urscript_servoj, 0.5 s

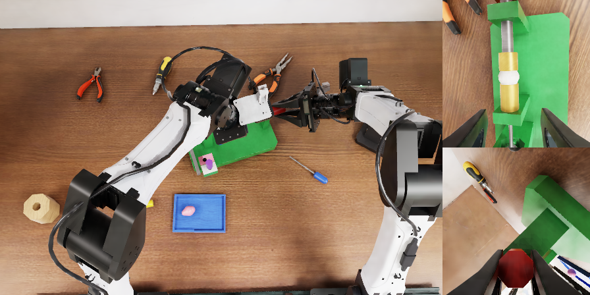R joints -1 125 80 -25 -63 61, 443 -111 82, 18 88 -43, -68 -21 -70, 22. L joints -32 112 90 -45 3 44, 391 3 130, 30 -26 -92, -93 -27 -23, 42. Camera 39 34 883, 36 0 -93, -2 -100 -1
servoj([-0.0224, 2.1838, 1.3902, -0.4326, -1.1004, 1.0571]) # right
rq_move(195) # right
servoj([-0.5503, 1.9464, 1.5659, -0.7849, 0.0600, 0.7620]) # left
rq_move(143) # left

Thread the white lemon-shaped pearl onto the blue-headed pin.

rq_move(233) # right
servoj([-0.5896, 2.0509, 1.6860, -0.8321, -0.0219, 0.7197]) # left
